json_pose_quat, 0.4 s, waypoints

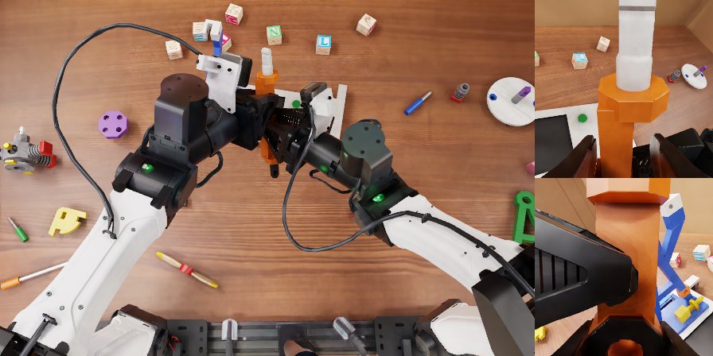R 347 34 214, 61 78 -16, 67 -61 -42, 38. L 364 42 253, 64 -64 -42, -50 -77 39, 35. Camera 37 35 886, 30 0 -95, -1 -100 -1
{"right": {"position": [0.347, 0.034, 0.214], "rotation": [0.403, -0.741, -0.176, -0.507], "gripper": 0.038}, "left": {"position": [0.364, 0.042, 0.253], "rotation": [0.310, 0.832, -0.139, 0.438], "gripper": 0.035}}

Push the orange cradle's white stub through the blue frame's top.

{"right": {"position": [0.347, 0.034, 0.215], "rotation": [0.402, -0.740, -0.179, -0.509], "gripper": 0.025}, "left": {"position": [0.371, 0.043, 0.255], "rotation": [0.301, 0.833, -0.128, 0.446], "gripper": 0.036}}
